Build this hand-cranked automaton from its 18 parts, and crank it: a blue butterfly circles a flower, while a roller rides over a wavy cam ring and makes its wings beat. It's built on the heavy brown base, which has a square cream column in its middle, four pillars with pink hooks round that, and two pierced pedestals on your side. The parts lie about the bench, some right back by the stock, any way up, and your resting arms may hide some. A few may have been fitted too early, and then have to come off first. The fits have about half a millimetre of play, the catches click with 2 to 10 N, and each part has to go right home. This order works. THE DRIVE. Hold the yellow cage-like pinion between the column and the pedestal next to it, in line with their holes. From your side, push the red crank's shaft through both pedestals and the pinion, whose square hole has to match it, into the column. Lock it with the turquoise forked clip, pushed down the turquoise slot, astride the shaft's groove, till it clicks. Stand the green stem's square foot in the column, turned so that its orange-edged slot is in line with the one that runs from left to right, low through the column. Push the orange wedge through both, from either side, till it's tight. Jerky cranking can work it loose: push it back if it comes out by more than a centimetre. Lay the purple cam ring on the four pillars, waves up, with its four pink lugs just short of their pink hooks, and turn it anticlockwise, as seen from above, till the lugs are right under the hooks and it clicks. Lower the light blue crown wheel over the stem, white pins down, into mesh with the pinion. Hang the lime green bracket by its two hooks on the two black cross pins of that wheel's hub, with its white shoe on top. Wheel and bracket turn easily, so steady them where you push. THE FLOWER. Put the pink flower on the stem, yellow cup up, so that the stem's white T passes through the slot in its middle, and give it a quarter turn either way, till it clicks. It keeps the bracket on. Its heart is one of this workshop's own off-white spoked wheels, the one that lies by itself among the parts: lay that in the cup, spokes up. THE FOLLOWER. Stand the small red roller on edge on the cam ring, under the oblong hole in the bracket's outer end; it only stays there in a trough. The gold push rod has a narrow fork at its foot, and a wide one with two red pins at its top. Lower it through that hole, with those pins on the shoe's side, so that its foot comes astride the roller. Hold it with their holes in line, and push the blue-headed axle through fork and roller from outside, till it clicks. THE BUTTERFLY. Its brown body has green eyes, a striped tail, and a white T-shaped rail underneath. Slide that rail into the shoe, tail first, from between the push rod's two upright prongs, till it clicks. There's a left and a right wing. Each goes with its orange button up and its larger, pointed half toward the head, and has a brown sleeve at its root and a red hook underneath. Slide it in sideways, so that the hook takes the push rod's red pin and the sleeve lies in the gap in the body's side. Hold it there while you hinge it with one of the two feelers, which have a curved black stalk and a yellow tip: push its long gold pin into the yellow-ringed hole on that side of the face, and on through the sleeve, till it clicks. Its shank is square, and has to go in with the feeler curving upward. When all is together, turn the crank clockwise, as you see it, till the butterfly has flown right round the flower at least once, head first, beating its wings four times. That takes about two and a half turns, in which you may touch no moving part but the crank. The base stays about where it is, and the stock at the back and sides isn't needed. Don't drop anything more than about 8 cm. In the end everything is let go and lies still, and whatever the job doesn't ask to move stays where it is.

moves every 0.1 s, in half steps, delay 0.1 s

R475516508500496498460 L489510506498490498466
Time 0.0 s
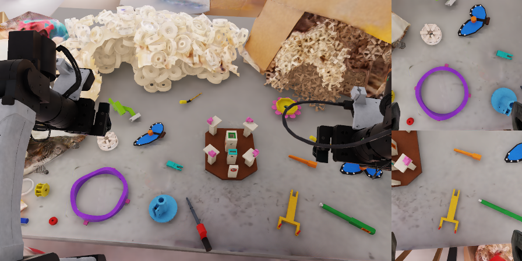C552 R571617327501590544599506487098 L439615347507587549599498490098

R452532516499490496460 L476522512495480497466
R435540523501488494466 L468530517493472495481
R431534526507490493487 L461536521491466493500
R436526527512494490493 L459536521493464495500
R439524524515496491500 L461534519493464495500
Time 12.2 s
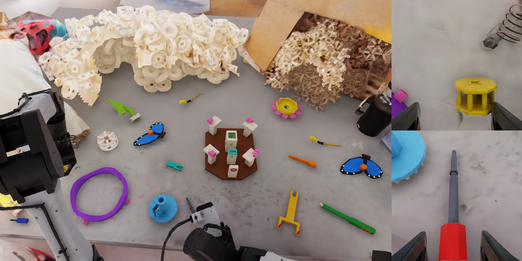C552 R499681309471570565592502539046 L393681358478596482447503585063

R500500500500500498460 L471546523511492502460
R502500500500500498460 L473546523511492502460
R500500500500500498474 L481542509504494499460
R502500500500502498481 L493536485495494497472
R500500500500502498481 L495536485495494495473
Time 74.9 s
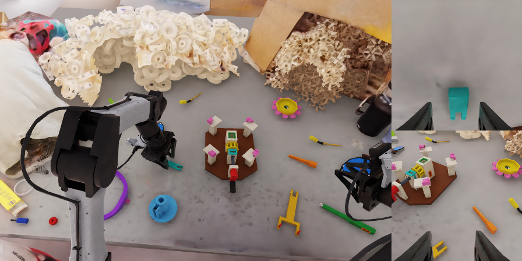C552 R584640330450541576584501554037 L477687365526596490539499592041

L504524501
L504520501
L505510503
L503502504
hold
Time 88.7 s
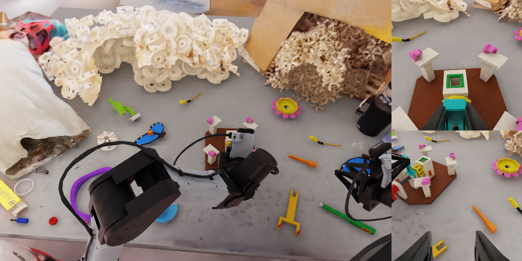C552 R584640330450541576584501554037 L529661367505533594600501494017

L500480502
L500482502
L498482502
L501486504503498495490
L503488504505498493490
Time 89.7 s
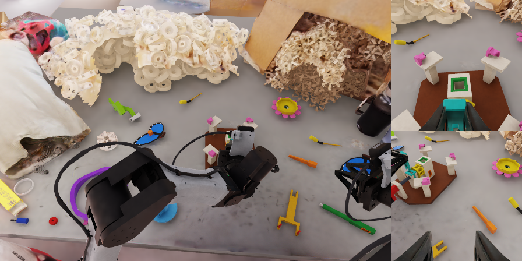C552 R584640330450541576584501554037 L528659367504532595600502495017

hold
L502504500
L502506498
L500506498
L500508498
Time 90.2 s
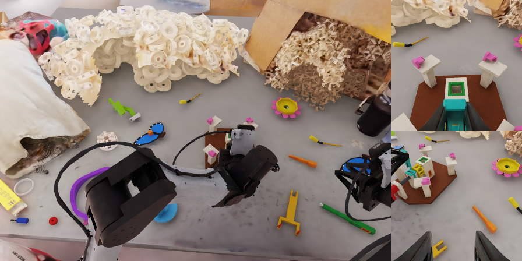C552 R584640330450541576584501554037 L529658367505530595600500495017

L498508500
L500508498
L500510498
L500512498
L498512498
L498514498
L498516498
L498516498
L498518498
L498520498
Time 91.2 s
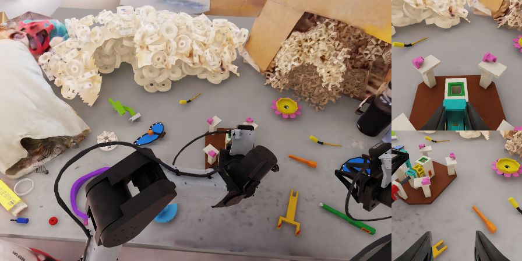C552 R584640330450541576584501554037 L529658367505530595600499495017

L498520498
L500520498
L500522498
L500524498
L500526498497500505490
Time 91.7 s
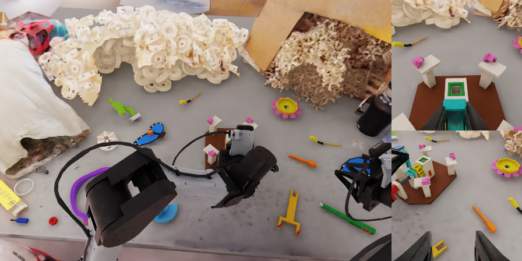C552 R584640330450541576584501554037 L529658367505529595600499495017

L498530498495500507490
L498534498495500507490
L498536498495500509490
L497540496493502509490
L495536497493502509490
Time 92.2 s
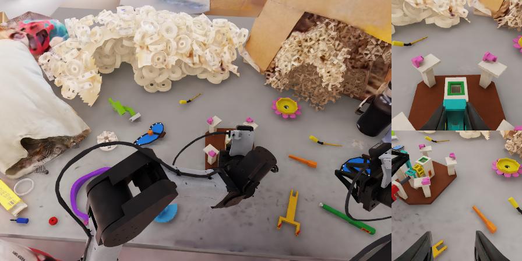C552 R584640330450541576584501554037 L529659367505530595600499495017

L495532497495502509490
L497530496495502507490
L499528496495502507490
L500528498495502507490
L500526498495502507490
L500526498495500507490
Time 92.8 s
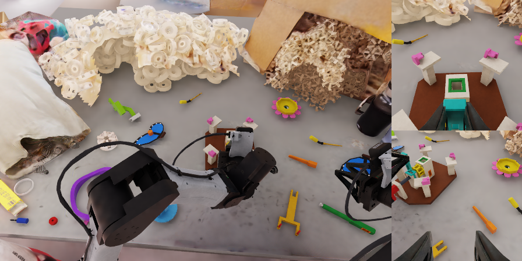C552 R584640330450541576584501554037 L528661367505531595600500495017

L500518498497500505490
L498518498497500505490
L498514498497500507490
L498510498497500507490
L500506498497502507490
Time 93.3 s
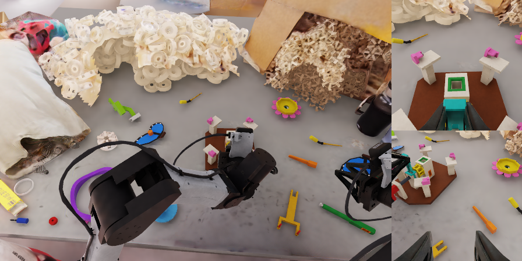C552 R584640330450541576584501554037 L528661367505530595600499495017

L500504500497502507490
L500500500497502507490
L500496500497502507490
L502494500497502505490
L502490500497502505490
L502486500497502505490
L502484500
L505482495
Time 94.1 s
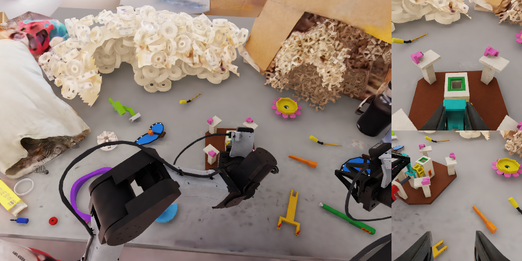C552 R584640330450541576584501554037 L529661367504531595600501495017

L507480493
L507482493
L503484495
L503484495
L504484497
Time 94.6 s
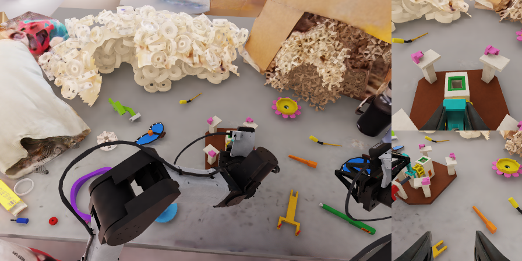C552 R584640330450541576584501554037 L529661367504532595600502495017

L504484497
L503484495
L504484497
L504486497
L502486498
L502484500
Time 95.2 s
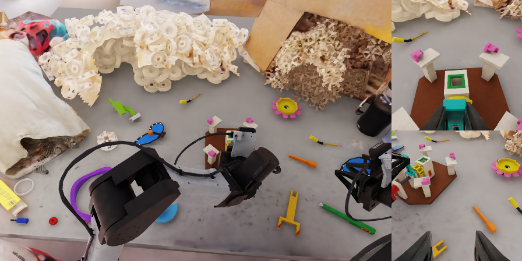C552 R584640330450541576584501554037 L529661367504533594600504495017

L502484500
L500484500
L500484500503500493490
L500484500503498493490
L500486500505498491490
L498494502505496493490
L497500505503496495490
L495504505503496495490
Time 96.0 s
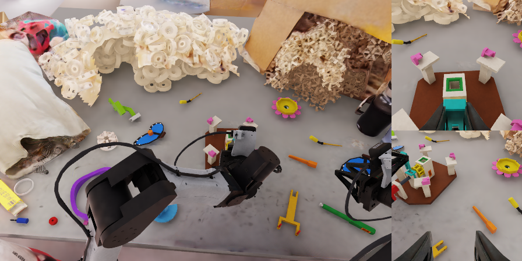C552 R584640330450541576584501554037 L529658366505532594600501495017

L495506505503496495490
L495510505503496495490
L494514503
L492516503
L492516503
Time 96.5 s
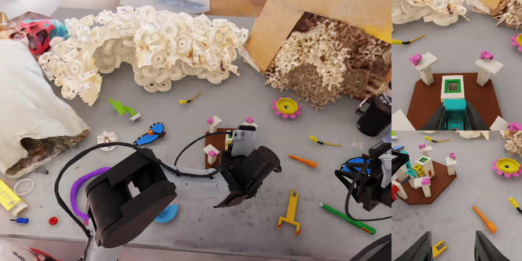C552 R584640330450541576584501554037 L530658366505531595600498495017

L492516503
L492516503
L492518503
L492516503
L494514503
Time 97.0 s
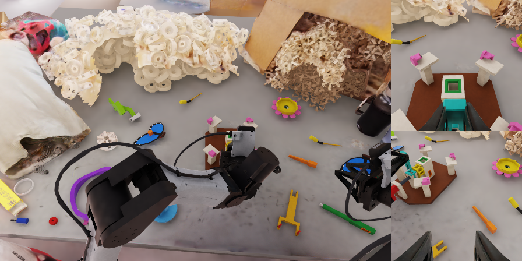C552 R584640330450541576584501554037 L529658366505531595600497495017

L496514503
L498516500
L498514500
L500508500
hold
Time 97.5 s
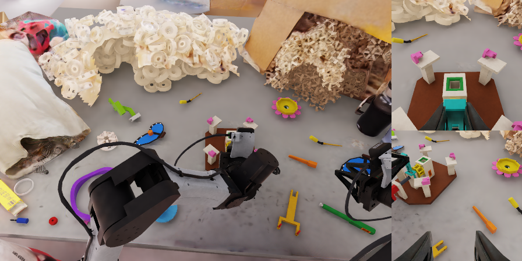C552 R584640330450541576584501554037 L529660366504531595600498496017

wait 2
L496496503
L495494507
L495492505
L495490505
L495492505
L495494505
L496498503
L496500503
L496500503
L497500505
L499498504
L499498504
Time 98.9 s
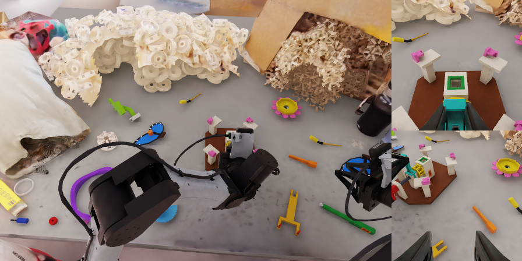C552 R584640330450541576584501554037 L529660366504531595600499496017

L499498504
L499498504
hold
hold
hold
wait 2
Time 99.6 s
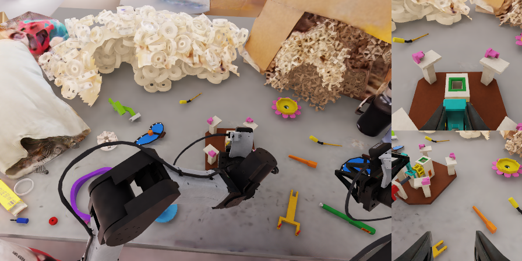C552 R584640330450541576584501554037 L528660367504531595600499496017

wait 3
L502494498
L505492493
L505490493
L505488493
L505488495
L503490495
L503494495
L503496495
L503496495
L503496495
L503496495
L503496495
L502496498
L502496498
L502496498
L502496498
hold
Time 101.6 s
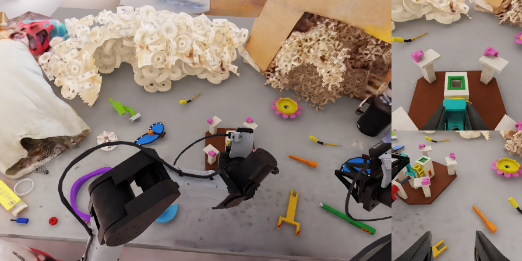C552 R584640330450541576584501554037 L529660367504531595600499496017

L502496500
L500496502
L502496502
L502496502
hold
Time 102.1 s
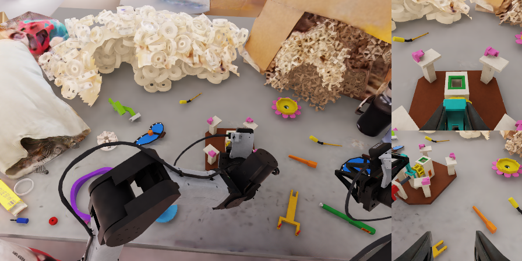C552 R584640330450541576584501554037 L529660366504531595600499496017

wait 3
L500502500
hold
L500504500
L500506500
L500508500
L500510500
L500512500
L500516498498500502490
L498520498
L498524498499500504490
L498524498
L498522498
L498520498
L498518498
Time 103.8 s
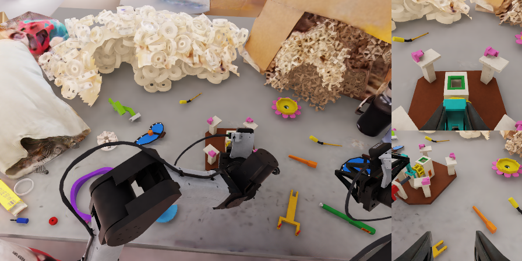C552 R584640330450541576584501554037 L529661367504531595600499497017

L498518498
L498516498
L498516498
L498516498
L500516498496502503490
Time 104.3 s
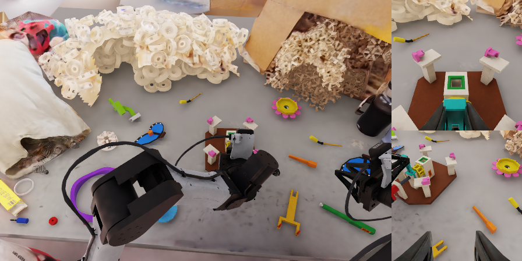C552 R584640330450541576584501554037 L529661366503529596600498498017

L500516498495504505490
L500514498495504505490
L500508498
hold
L500496498
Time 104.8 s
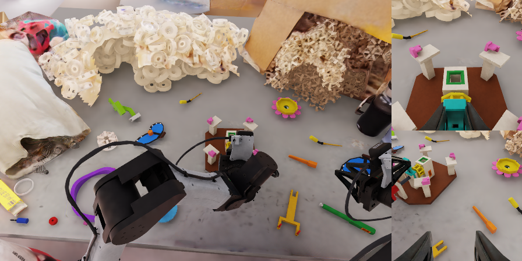C552 R584640330450541576584501554037 L529663366504531595600499496017

L500496498
L498496498
L498494498
L498494498
L498494498
L498494500
L498492500
L498492500
L498492498
L498494498
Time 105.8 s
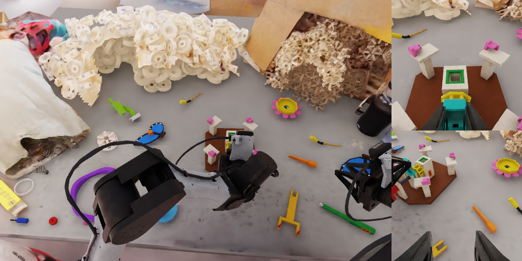C552 R584640330450541576584501554037 L529663366504532595600500496017

L498494498
L498494498
L498498500502498500506
L498502500
L498506500
L498510500
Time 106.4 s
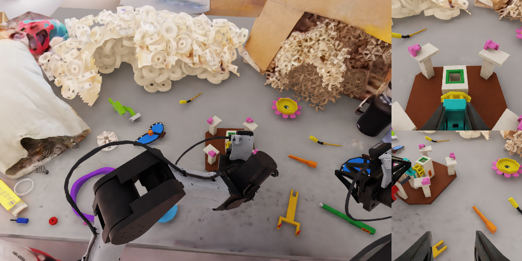C552 R584640330450541576584501554037 L529664366504532595600500495017

L498514500
L498518500
L498522500
L498526500
L498532500
L498536500
L496544499501498504500
L493550497499498506500
L491554495497498509500
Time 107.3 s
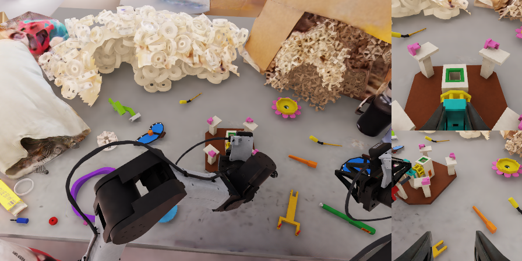C552 R584640330450541576584501554037 L529665366505532595600499495017

L489558494494498511500
L488562492492498513500
L486566490492500513500
L486564490492500513500
L484568489490500516500
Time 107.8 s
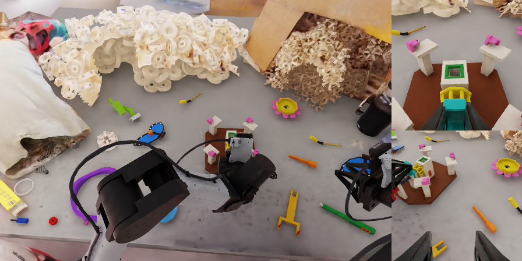C552 R584640330450541576584501554037 L529666366505532595600499495017

L484572489489500518500
L482576487489500518500
L481580485487500520500
L479584485485500521500
L479586483486502523500
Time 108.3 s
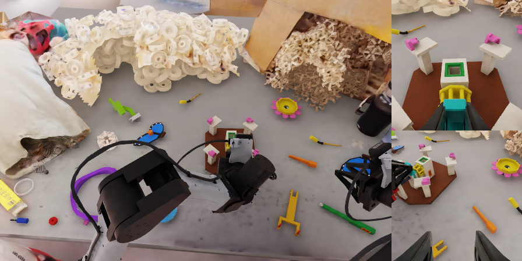C552 R584640330450541576584501554037 L529667366505532595600500495017

L479584483486502523500
L477582484488500522500
L477578484488500522500
L477578484488500522500
L477578484488500522500
L477578484488500522500
L477578484487500520500
L477578484488500522500
L473584486486500523500
L469588487484500523500
L469590487484500523500
L467594485484500525500
L467600483482500525500
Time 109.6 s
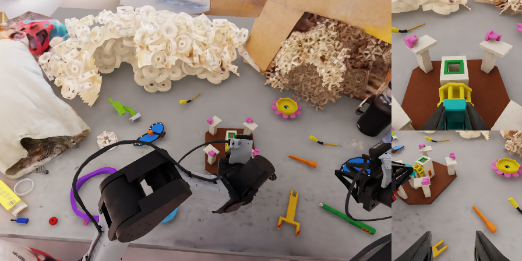C552 R584640330450541576584501554037 L529668366505532595600500495017

L469600483482500525500
L466604481480500528500
L463610482479500530500
L463610482479500530500
L464610482479500530500
L464610482479500530500
L464610482479500530500
L464610482479500530500
L464610482479500530500
L464610482479500530500
L464610482479500530500
L464610482479500530500
L473582486484500523490
L480554491489500516490
L489528496493500509490
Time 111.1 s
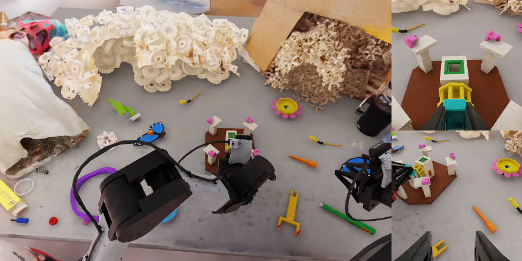C552 R584640330450541576584501554037 L529668366505532595600499495017

L498502500498500502490
hold
L496504501
L496504501498500502519
L496504501500500502519
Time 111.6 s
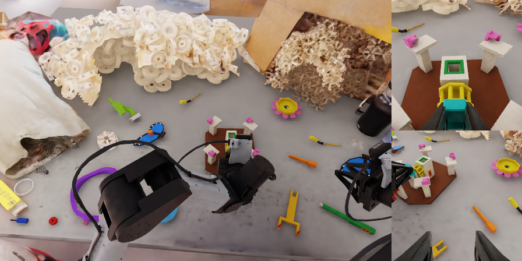C552 R584640330450541576584501554037 L529668366505533594600500495020

L498502500500498500514
L505492505503498493500
L505492505503498493500
L505492505503498493500
L505492505503498493500
L505492503503498493500
L505492503503498493500
L505492503503498493500
L505492503503498493500
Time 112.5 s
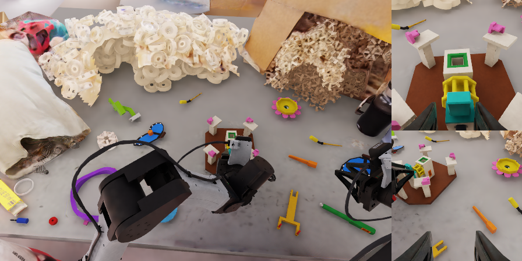C552 R584640330450541576584501554037 L528670366504534594600503495034

L503492504
L503494504
L500496502
hold
hold
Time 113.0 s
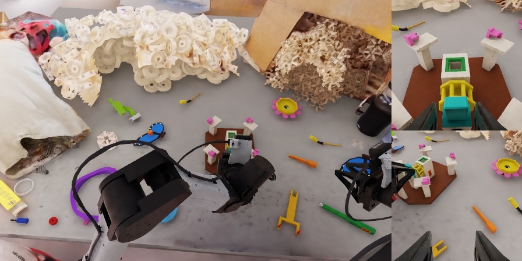C552 R584640330450541576584501554037 L529668366505533594600500495034

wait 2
R492522503487494494500 L502496486
R487542506474490488500 L505492471502502500500
R487560506463488482500 L503488457
R487568504456486477500 L499484445
R494570499453488473500 L492478442
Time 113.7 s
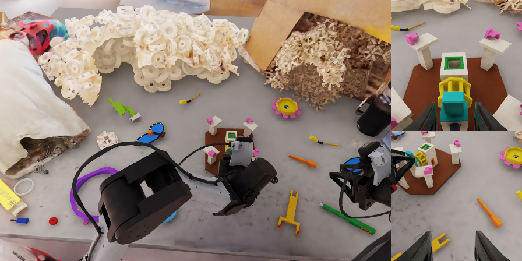C552 R582646331449553568581502559037 L530667362505532595600499495034

R497570494453488471500 L485476446
R503562491457490473500 L466472481489502510500
R504554489459492474500 L448472515482506515500
R506546489463494476500 L438470541475510520500
R506542489466492477500 L429474550471516521500
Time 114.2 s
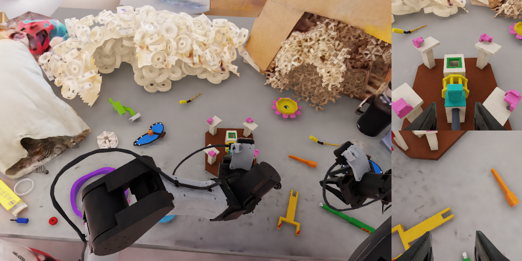C552 R580657330454575548576504565037 L525659361505535594600499495034

R508540488466492477500 L432482542469522523500
R508538488468492477500 L442486532467528522500
R508534487470492477500 L441488522469532519500
R508530487470494477500 L438490516468536517500
R510528488472494478500 L437488511470536513500
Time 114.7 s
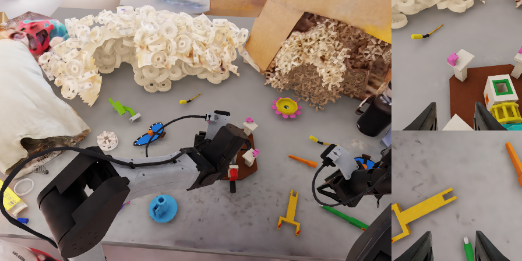C552 R580663329462587532572506569037 L509654372507549587599506488034

R512524490474494478500 L435492499471538511500
R512522488476494480500 L433498489471540509500
R510520488477494482500 L434502481471542509500
R511518490479494481500 L432506469473544507500
R511518490479494481500 L435508460476546502500
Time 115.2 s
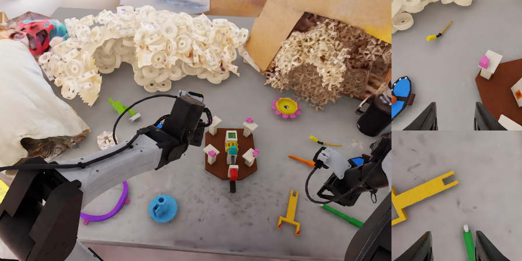C552 R581667327471594520569506572037 L492648377518559579597506474034

R511516490478494479500 L437510454478548500500
R513514492478494479500 L442504445483548497500
R513512492480494479500 L447500438487550492500
R513512492480494479500 L454502433490552489500
R513512492480494479500 L460500428496552487500
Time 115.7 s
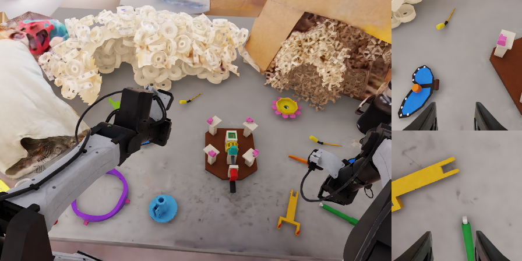C552 R583669326481598510567506574037 L474645372532563571591501458034

R515510491478494477500 L464500421501554484500
R515510493480494479500 L477500425503550483500
R517508491480494475500 L483494420511550480500
R517506491479492473500 L488492417518552477500
R515504491482494479500 L498498429515544481500
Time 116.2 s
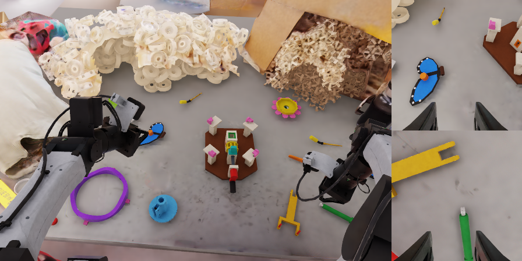C552 R584671326492600500563505577037 L461643361549556567582497443034

R517504493482494477500 L507498430521542480500
R519502493482494477500 L509500436525540480500
R515502495482494477500 L506502438523536480500
R518500497482492475500 L513492459520530487500
R520498497481490471500 L526486473516526489500
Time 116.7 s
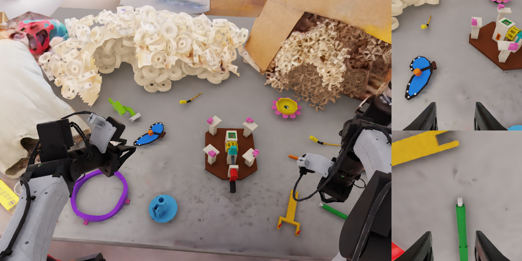C552 R586671325504600492560504580037 L457644352561545565574497433034

R523506494481490471500 L527490479511522492500
R523512494481490471500 L521494482507516493500
R523518492486494478500 L517496483505514493500
R521522492489498484500 L518498485503512493500
R517524493492500489500 L514500486503510493500
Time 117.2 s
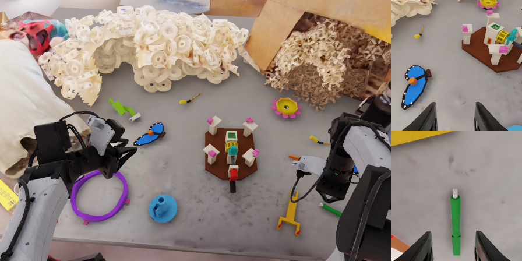C552 R588673325516598487556502583037 L459642351566541563569498428034

R515526491492500491500 L511500490501506496500
R512528490493500493500 L505498495
R512526490495500493500
R511522490495500495500
R511516492495500495500
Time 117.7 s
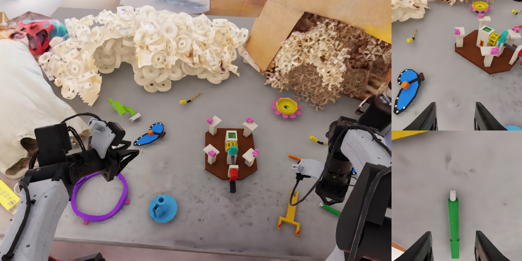C552 R589676325518597486556502583037 L460642349569539561567497426034

R509512492493500495500
R509510492493500495500
R509510490493500495500
R509508490493500495500
R507506493493500497500
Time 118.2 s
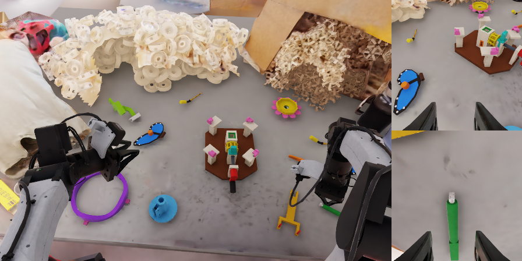C552 R590677325519597485556502583037 L460642349569539561567497426034

R505506493
R503502495
R501500496
hold
hold
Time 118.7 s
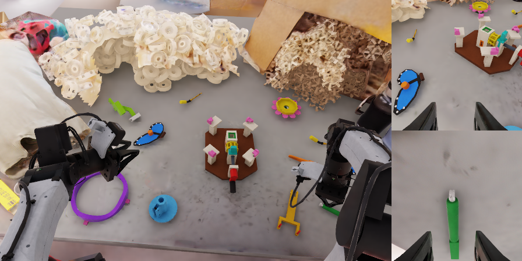C552 R590678324520597483556503583037 L460642349569539561567498426034

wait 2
R501516496
R503530495
R506532497
R507532505
R508528511506498497500
R508526509506498497500
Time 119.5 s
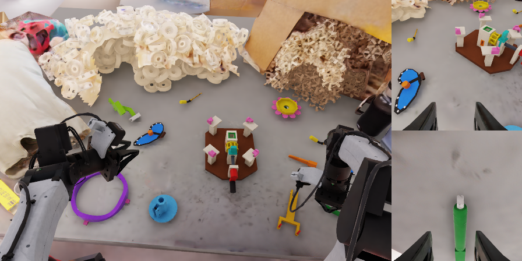C552 R591683322519596481556505582037 L460642349568540561567498426034

R508524509
R510520509
R508516509
R507516507
R507518507
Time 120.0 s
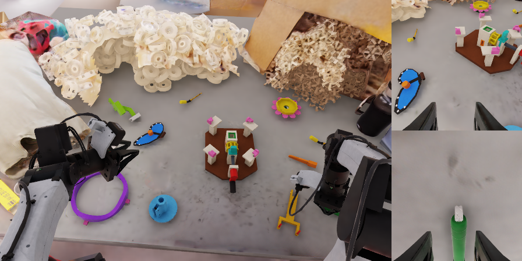C552 R591686322519597482556504583037 L460642349568540561567498426034

R507516507
R505512507
R503508508
R503504508
R503504506
